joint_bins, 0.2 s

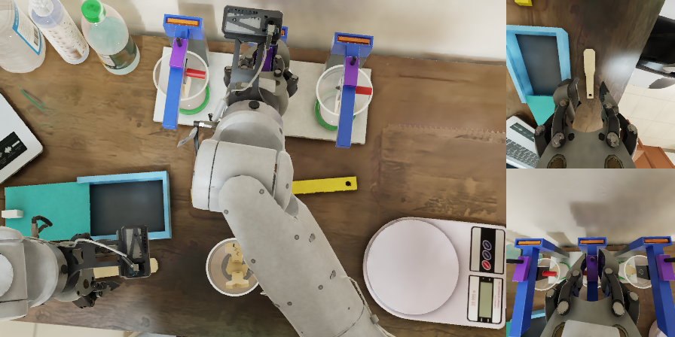R joints -63 -99 50 -88 -103 39 61, 524 23 174, 82 0 -58, 1 -100 2, 19. L joints 71 -16 -31 -127 54 -17 -42, 203 211 45, 9 -33 -94, -96 -26 1, 34. Camera 227 -1 1007, 16 2 -99, 14 -99 0

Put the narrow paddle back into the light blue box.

128 128 128 128 128 128 128 0 130 126 130 131 133 129 131 77
